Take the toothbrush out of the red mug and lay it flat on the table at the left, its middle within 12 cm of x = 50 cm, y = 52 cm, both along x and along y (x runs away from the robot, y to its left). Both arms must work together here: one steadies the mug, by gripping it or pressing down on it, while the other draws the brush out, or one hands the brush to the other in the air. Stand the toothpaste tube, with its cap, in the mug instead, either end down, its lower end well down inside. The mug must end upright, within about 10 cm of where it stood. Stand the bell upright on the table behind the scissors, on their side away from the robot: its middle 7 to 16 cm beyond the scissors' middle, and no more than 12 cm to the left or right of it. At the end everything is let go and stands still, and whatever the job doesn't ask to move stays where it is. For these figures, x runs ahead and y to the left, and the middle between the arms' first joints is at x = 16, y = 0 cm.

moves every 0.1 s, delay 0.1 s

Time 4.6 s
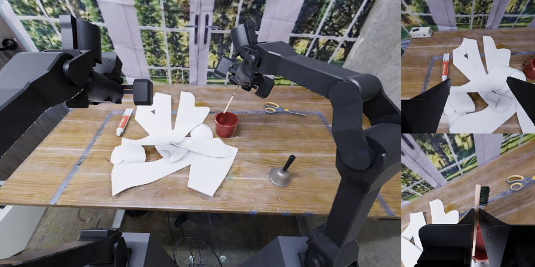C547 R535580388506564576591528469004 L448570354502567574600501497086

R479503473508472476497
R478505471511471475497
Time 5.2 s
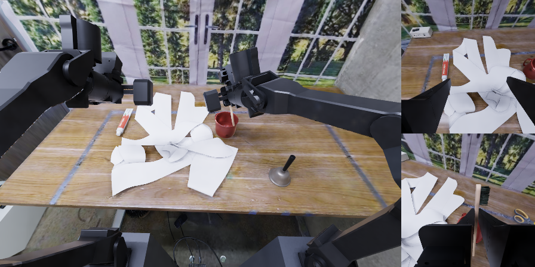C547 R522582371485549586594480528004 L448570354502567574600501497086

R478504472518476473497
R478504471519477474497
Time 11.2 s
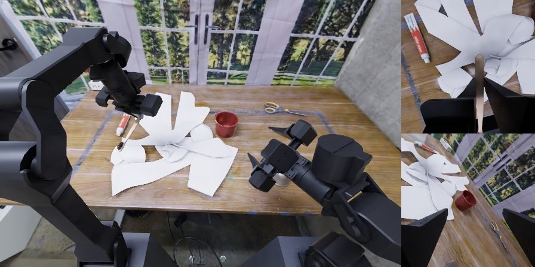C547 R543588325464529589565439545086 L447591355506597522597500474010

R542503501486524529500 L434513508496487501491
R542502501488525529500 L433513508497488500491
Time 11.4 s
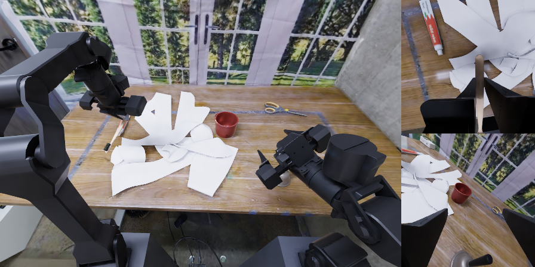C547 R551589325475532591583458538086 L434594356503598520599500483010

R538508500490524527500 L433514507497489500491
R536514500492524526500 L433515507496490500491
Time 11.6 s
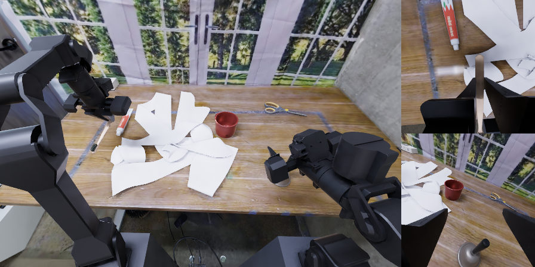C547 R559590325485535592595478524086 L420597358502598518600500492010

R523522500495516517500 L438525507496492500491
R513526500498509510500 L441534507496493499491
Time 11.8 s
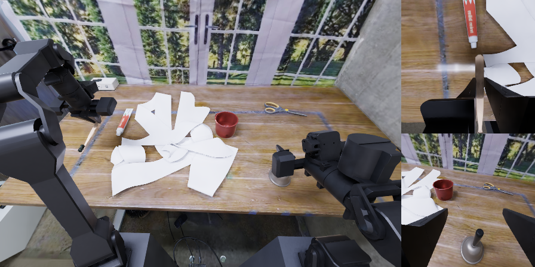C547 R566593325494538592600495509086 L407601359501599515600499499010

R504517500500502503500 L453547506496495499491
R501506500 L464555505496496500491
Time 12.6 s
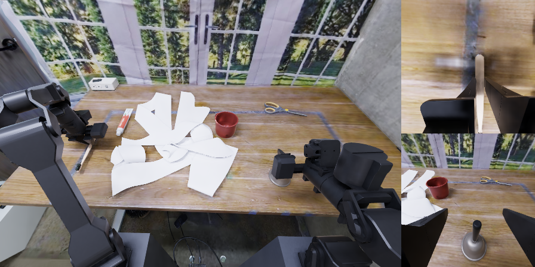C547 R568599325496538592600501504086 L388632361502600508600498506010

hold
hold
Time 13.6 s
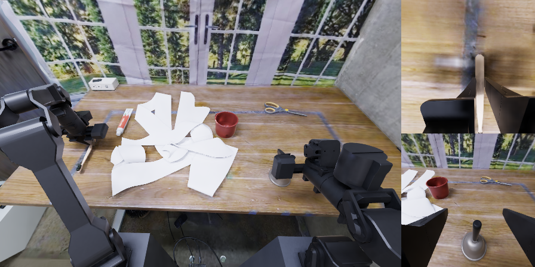C547 R568599325496538592600501504086 L388632361502600508600498506010

L500500501501500500515
hold
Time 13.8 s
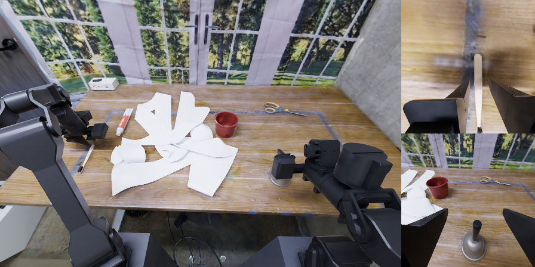C547 R568599325496538592600501504086 L388632361502600508600498506027

hold
hold
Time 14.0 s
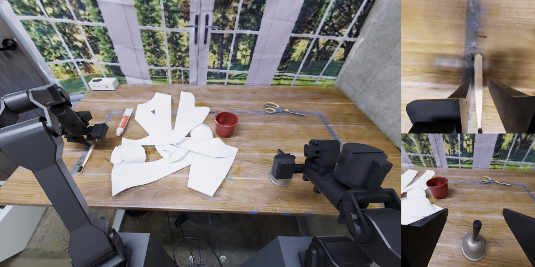C547 R568599325496538592600501504086 L388632361502600508600498506025

hold
L500490500501500500510
L500481500502500500510
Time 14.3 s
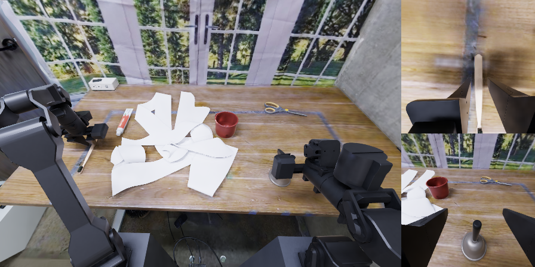C547 R568599325496538592600501504086 L388632361501600508600498506028

L504469506505500501540
L508463513507501501540
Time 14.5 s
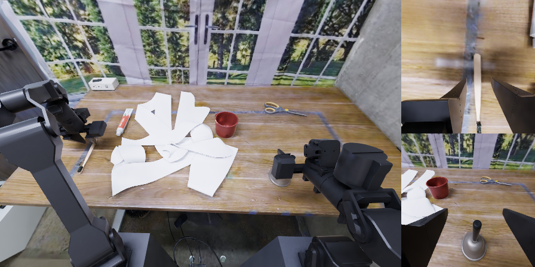C547 R568599325496538592600501504086 L388627361501599510600498506043

L518472527508501501530
L525483539508501501509
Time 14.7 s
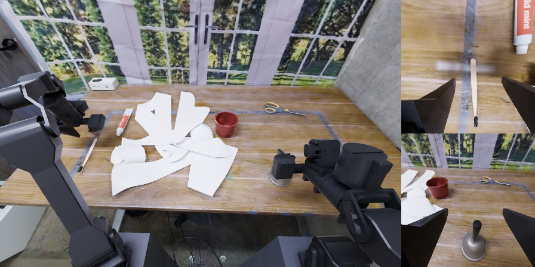C547 R568599325496538592600501504086 L390620365500599515600499506076

L533496549508500500500
L536502554508500500500
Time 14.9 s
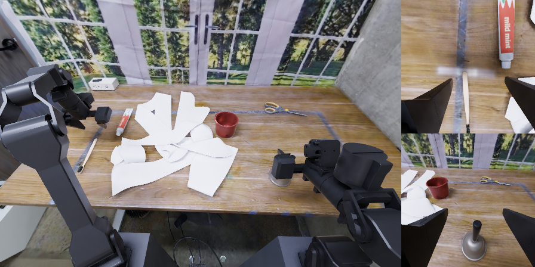C547 R568599325496538592600501504086 L396618373500598521600499505081

L534508553508500499500
L533511550508500499500
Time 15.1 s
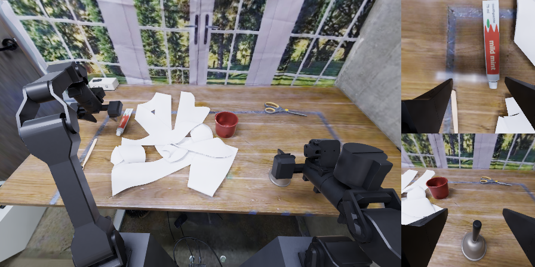C547 R568599325496538592600501504086 L403619384500597526600499506081

L523511537506499500500
L517510527504500500500
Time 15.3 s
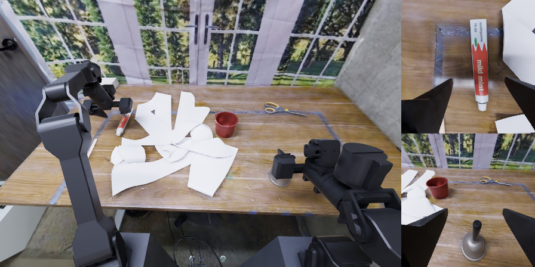C547 R568599325496538592600501504086 L409622393500595531600498505081

L508504514
L502501504
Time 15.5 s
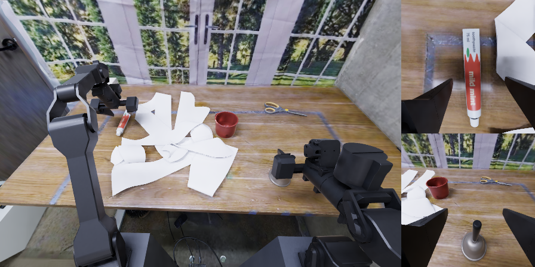C547 R568599325496538592600501504086 L412624398500595533600498505081

hold
hold
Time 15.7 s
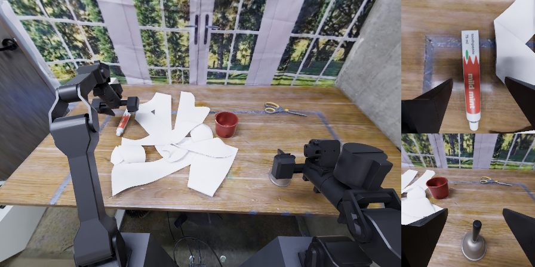C547 R568599325496538592600501504086 L412624398500594533600498505081

hold
hold
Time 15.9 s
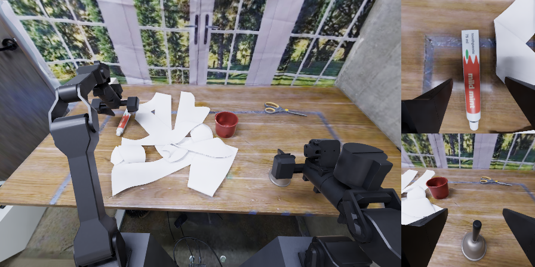C547 R568599325496538592600501504086 L412624398500595533600498505081

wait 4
R501507501500501500485 L498506503500500500491
R501516501500501500485 L497511506501500500491
R502525502500501500481 L495516507501500500492
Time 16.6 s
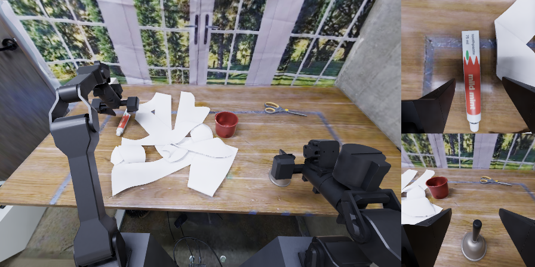C547 R568600325496538592600500504071 L412625399500594533600498505071

R503529502499501500488 L494519507500500500494
R503525502499501500478 L495516506500500500489
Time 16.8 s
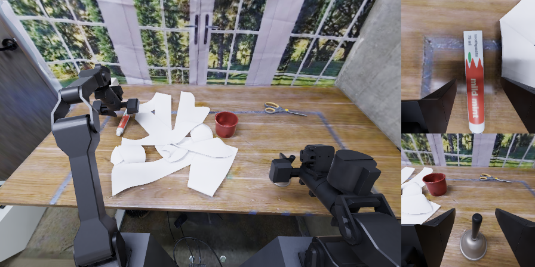C547 R568605325497538593600500503055 L411628400500594534600498506063

R501519501500501500492 L496514505
R501510500500500500460 L498507503500500500460
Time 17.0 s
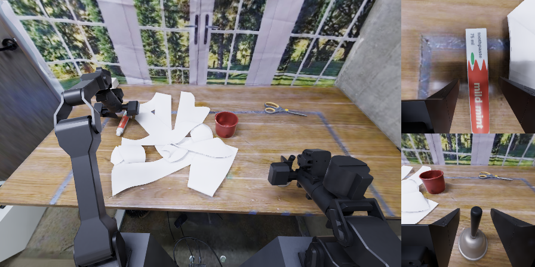C547 R569609325498537593600500502040 L410632401500594534600498506055

R500504500500500500467 L500503501500500500460
R500501500500500500474 L500501500500500500460
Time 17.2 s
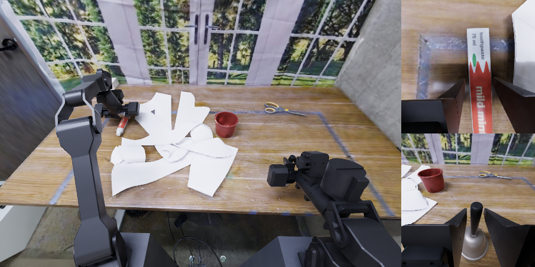C547 R569611325498537593600500502019 L409633402500594534600498506034

R499501500499500500488 L500500500500500500475
R501501500499500500489 L499500499500500500476
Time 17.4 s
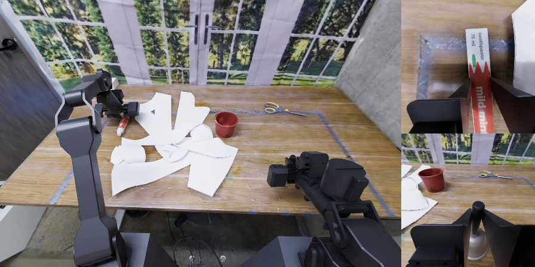C547 R569611325498537593600500502012 L409633402500594534600498506024

R500499500500500500489 L500500500500500500476
L500500499500500500476
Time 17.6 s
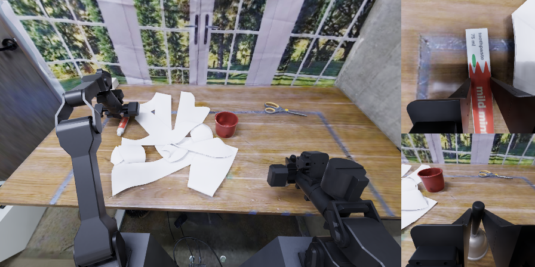C547 R569611325498537593600500502012 L409633402500594534600498506024

hold
hold
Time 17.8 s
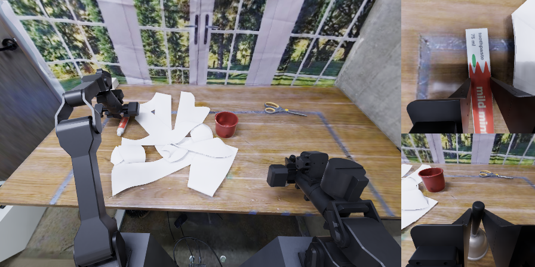C547 R569611325498537593600500503012 L409633402500594534600498506024

hold
hold
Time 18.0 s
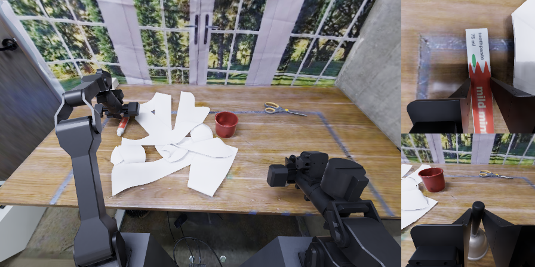C547 R569611325498537593600500503012 L409633401500594534600498506024

hold
L500501500500500500518
L500500500500500500518
L500500500500500500517
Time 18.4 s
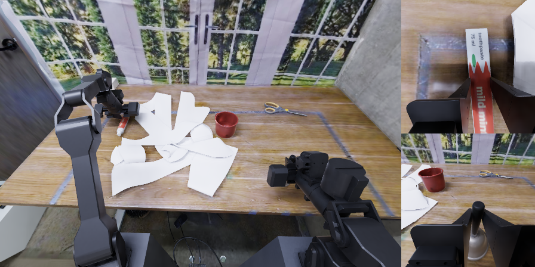C547 R569611325498537593600500503012 L409633402500594534600498506034

hold
hold
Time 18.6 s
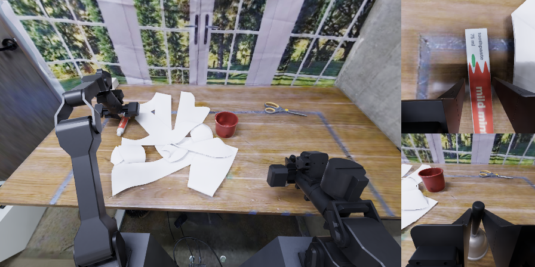C547 R569611325498537593600500503012 L409633401500594534600498506042

hold
hold
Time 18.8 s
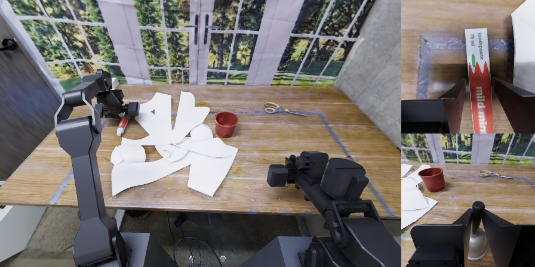C547 R569611325498537593600500503012 L409633401500594534600498506041

hold
L500502500
L500504500
L500503500500500500460
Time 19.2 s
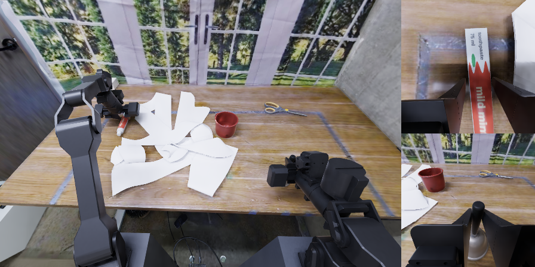C547 R569611325498537593600500503012 L409633401500594534600498506041

L500501501500500500460
L500500500500500500472
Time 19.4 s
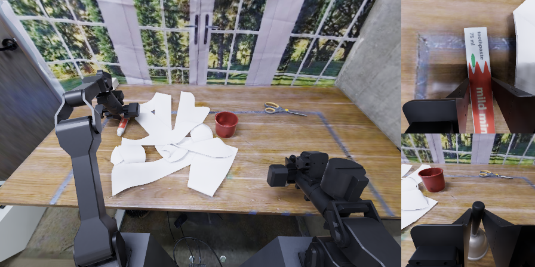C547 R569611325498537593600500502012 L409634401500594534600498506028

L500500500500500500474
L500500500500500500474
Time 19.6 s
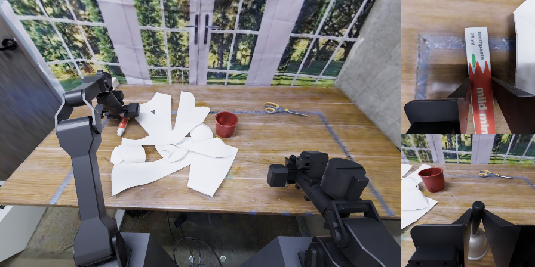C547 R569611325498537593600500502012 L409634402500594534600498506027

L500500500500500500474
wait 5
R501491501 L501490498502501499490
R501480502 L501480496503502499490
R504470511501502500490 L505461491506505498490
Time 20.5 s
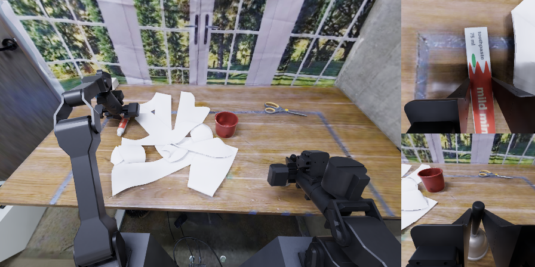C547 R569609325498538592600500502012 L410632401501594535600498505027

R507465521502503500490 L508445489510506498490
R513474540502505500490 L522441486512508498490
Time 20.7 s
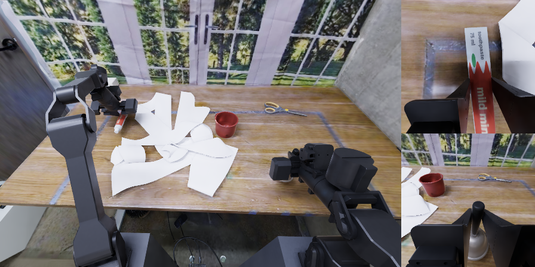C547 R570603328499538592600500501012 L411623399503592539600496501027

R518486553502506500490 L533441487514510500490
R521492562503507500490 L548452489515511501490
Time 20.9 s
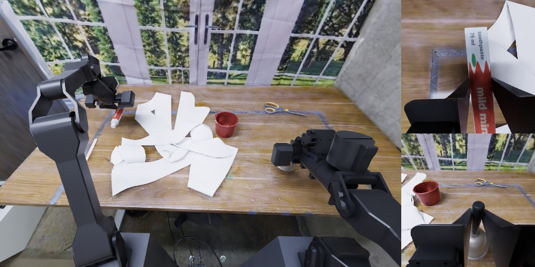C547 R573599337503538592600500497012 L415611397506588547600495496027

R522495565503506500490 L558462491515511502490
R522496567504505500490 L566475494514510502490
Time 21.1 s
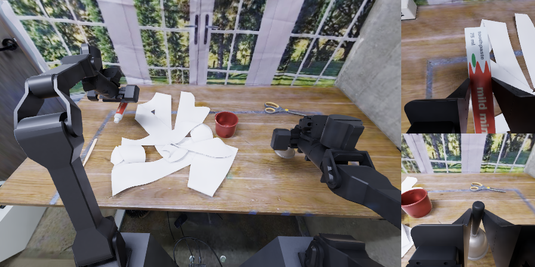C547 R577599349507537593600500493012 L425602395510582556599497487027

R523496567503505500490 L569483496513510501490
R523496567503504500490 L570488497513509500490
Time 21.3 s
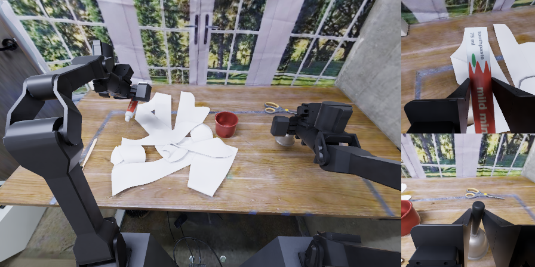C547 R582599363511535593599500489012 L439597394513577562598500479027

R523496567503504500490 L570488498513510499490
R522496567503503500490 L570486498513510498490
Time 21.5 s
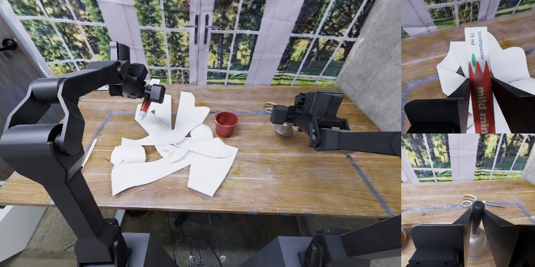C547 R587599376513534593599500486012 L453595393517571568596502473027

R522495566503503499490 L570487497513510497490
R522495566503503499490 L570488497513509495490
